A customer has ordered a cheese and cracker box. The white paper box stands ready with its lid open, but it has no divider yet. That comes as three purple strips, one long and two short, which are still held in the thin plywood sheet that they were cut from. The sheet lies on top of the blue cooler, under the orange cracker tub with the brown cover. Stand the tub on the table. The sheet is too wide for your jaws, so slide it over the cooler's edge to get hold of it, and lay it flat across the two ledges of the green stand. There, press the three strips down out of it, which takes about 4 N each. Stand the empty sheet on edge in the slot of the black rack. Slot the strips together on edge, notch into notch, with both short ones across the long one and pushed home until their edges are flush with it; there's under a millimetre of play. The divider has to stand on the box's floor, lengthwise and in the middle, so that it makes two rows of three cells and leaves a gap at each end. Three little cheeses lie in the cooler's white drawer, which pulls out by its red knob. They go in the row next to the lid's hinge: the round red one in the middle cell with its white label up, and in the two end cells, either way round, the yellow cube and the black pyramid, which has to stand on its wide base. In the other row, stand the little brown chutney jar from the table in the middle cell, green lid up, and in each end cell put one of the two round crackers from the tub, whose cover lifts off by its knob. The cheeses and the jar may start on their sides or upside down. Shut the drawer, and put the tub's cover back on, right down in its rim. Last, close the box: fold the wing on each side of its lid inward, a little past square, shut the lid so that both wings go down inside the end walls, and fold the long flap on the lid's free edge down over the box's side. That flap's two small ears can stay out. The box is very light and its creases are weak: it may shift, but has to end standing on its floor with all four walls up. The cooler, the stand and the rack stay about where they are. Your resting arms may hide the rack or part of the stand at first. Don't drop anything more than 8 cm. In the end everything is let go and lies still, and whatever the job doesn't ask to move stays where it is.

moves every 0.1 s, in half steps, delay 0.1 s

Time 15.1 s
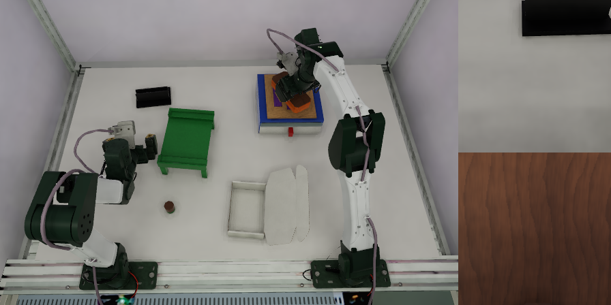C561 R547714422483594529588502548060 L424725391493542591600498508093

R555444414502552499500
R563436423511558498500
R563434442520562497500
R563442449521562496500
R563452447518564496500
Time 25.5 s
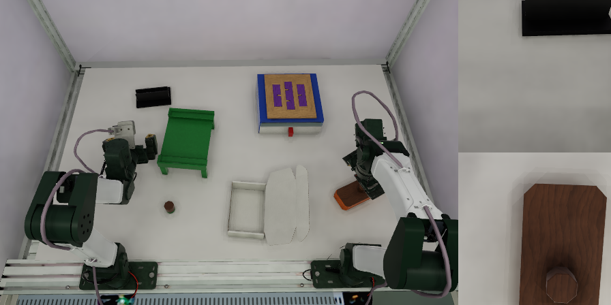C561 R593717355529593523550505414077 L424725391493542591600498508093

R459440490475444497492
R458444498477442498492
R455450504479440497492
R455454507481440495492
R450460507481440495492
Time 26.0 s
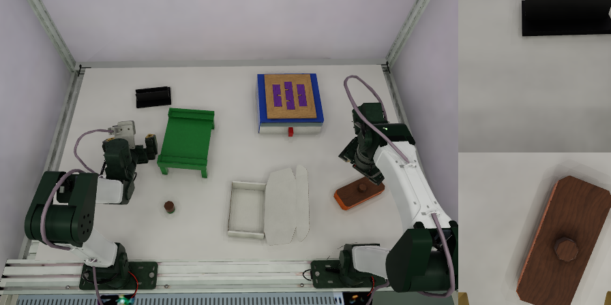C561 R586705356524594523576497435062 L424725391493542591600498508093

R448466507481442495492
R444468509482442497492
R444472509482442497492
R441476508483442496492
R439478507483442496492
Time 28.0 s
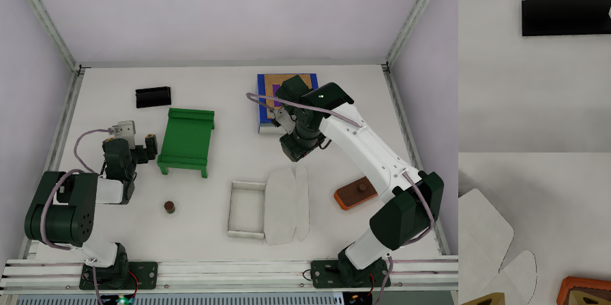C561 R541695360502599516574488566029 L424725391493542591600498508093

R422518485485442498500
R423522482485442498500
R423522482485442498500
R421522483486442497500
R420524481486442497500
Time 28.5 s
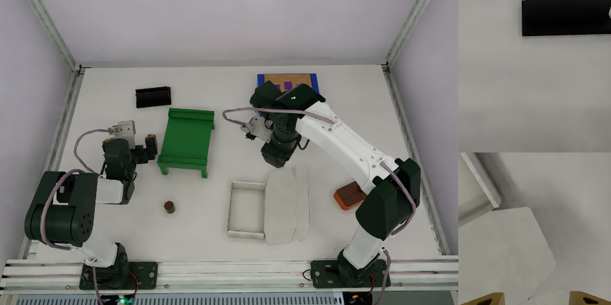C561 R527698359500600510547492588029 L424725391493542591600498508093

R421534479485442498500
R422544477485442498500
R432564481486450500500
R440574487488458500500
R454562493492472503500
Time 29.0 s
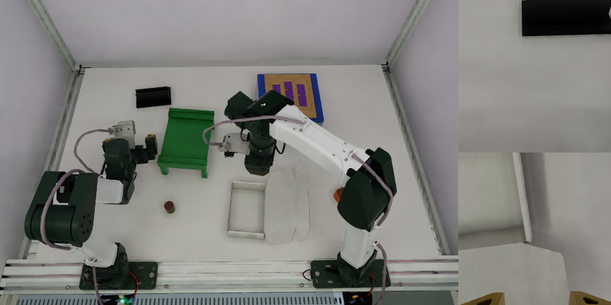C561 R516706356500600503517497598029 L424725391493542591600498508093

R468568494494482501500
R475566494494488501500
R477566493496492500500
R475548494497494502500
R476544496497494502500
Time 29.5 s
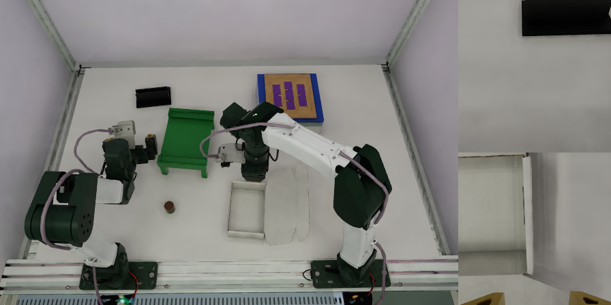C561 R515715356500600502511498599029 L424725391493542591600498508093

R478544495496496500500
R481546493493496500500
R482544490493496500500
R484542489493496500500
R484542489493496500500
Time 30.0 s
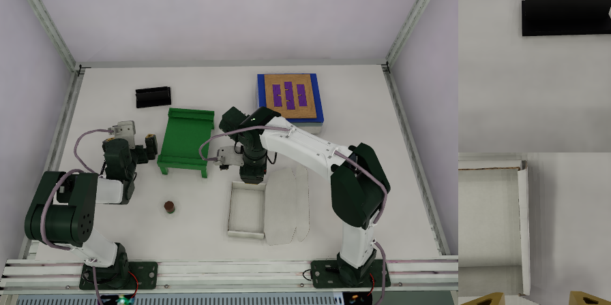C561 R514719356500600503511497599029 L424725391493542591600498508093

R484542489493496500500
R484538489493496500500
R486532490494496499500
R486526490494496499500
R485524488493496500500
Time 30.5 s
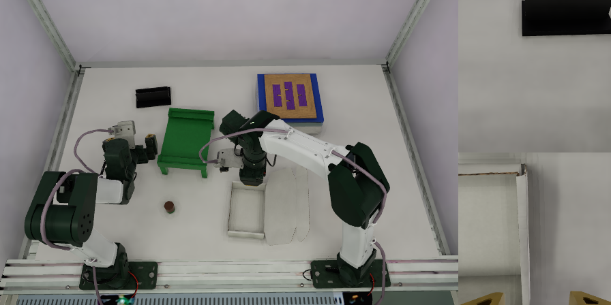C561 R514722356499600503511497599029 L424725391493542591600498508093

R487522487492496498500
R487522487492496498500
R487522487492496498500
R487522487492496498500
R487522487492496498500
R487522487492496498500
R488518489494498499500
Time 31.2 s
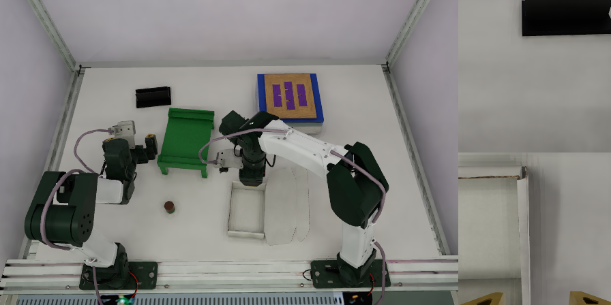C561 R513724356500600501510499600029 L424725391493542591600498508093

R491508494
R496500498
hold
hold
R498512501
R495524503
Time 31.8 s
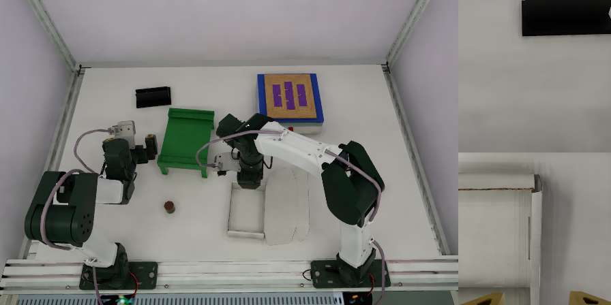C561 R512725355500600500509500600029 L424725391493542591600498508093

R495534503501500502500
R495540503
R495530503
R495524503
R497522502
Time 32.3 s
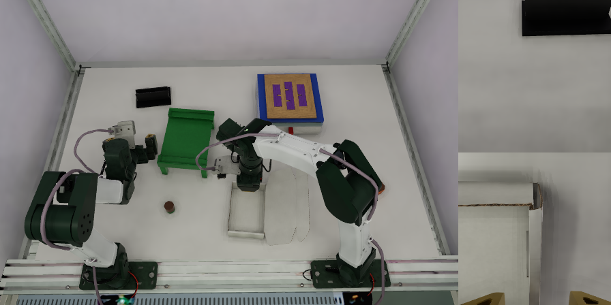C561 R512730355499600501509499600029 L424725391493542591600498508093

R502526499
R501526497
R501522497
R500520500
R502520499499500498500
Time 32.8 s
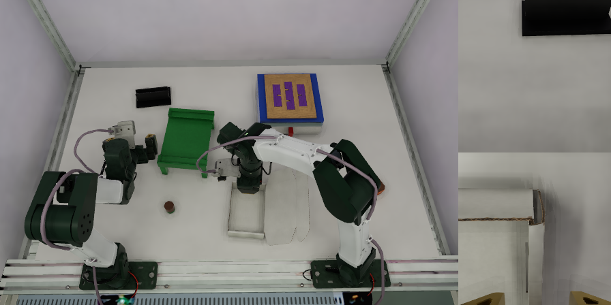C561 R512734355499600501509499600029 L424725391493542591600498508093

R501520497
R501516497
R502512496
R501508497
R501506497
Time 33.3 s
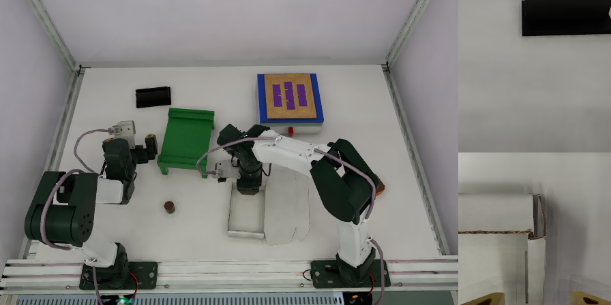C561 R512736355499600501509499600029 L424725391493542591600498508093

R501506497
R502506496
R502506496
R502506496
R502504496
R502504496
R502504499
R502504499
R502504499
R502504499
R502504499
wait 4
R502500499500500500495
R502500499500500500495
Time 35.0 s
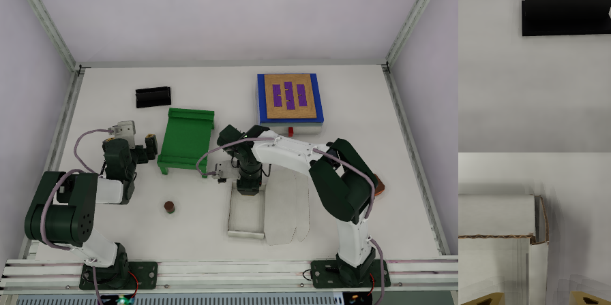C561 R512737355500600500509500600027 L424725391493542591600498508093

R500500500500500500495
R500498500500500500495
R498498501500500500495
R498498501500500500495
R498498501500502500495
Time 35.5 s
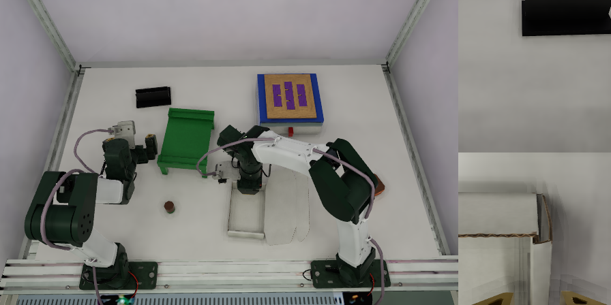C561 R512737355500600500509500600019 L424725391493542591600498508093

R498498501500500500495
R498496501500500500495
R498496501500500500495
R498496501501500502495
R498496501501500502495
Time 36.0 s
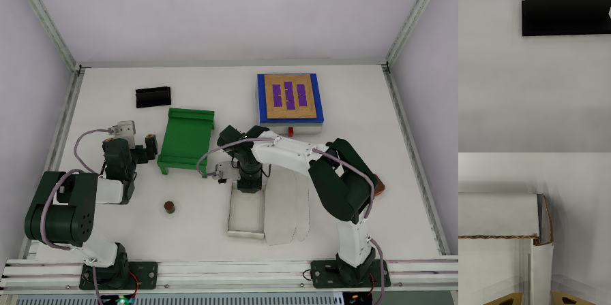C561 R512737355500600500509500600009 L424725391493542591600498508093

R498496501501500502495
R498496501500500500495
R498496501
hold
R498496501500500500508
hold
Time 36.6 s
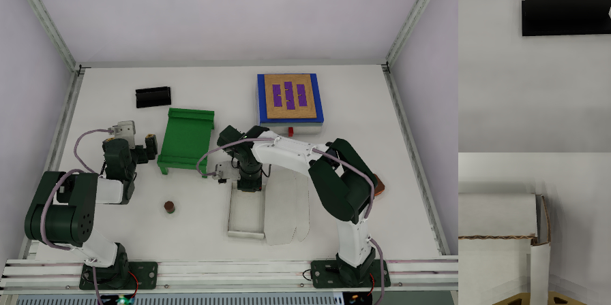C561 R512737355500600500509500600005 L424725391493542591600498508093

R498496501
R498496501
hold
R498496501
hold
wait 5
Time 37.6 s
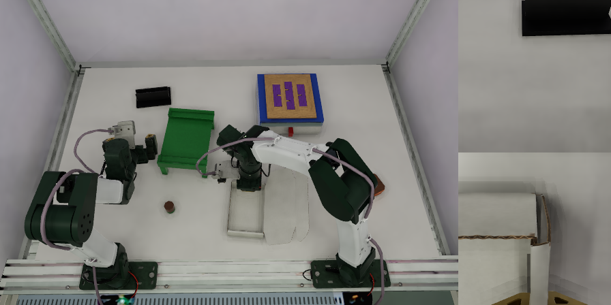C561 R512737355499600500509500600005 L424725391493542591600498508093

hold
hold
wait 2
R500496500
R500492500
R502492496500514500500
